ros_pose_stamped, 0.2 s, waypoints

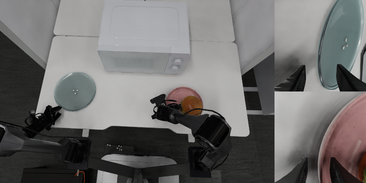R 230 -149 25, 24 -24 -94, 36 -88 32, 30. L 199 453 35, 69 -33 -65, 59 -27 76, 43. Camera 14 4 1000, 31 2 -95, 5 -100 -1
right_pose: {position: {x: 0.2304, y: -0.1488, z: 0.0246}, orientation: {x: 0.964, y: 0.202, z: 0.093, w: 0.145}}
right_gripper: {position: 0.0298}
left_pose: {position: {x: 0.1988, y: 0.4532, z: 0.0348}, orientation: {x: 0.765, y: 0.488, z: 0.220, w: 0.358}}
left_gripper: {position: 0.0425}

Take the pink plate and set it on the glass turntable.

right_pose: {position: {x: 0.2304, y: -0.1487, z: 0.0246}, orientation: {x: 0.964, y: 0.203, z: 0.094, w: 0.145}}
right_gripper: {position: 0.0000}
left_pose: {position: {x: 0.2030, y: 0.4470, z: 0.0403}, orientation: {x: 0.774, y: 0.477, z: 0.213, w: 0.356}}
left_gripper: {position: 0.0322}
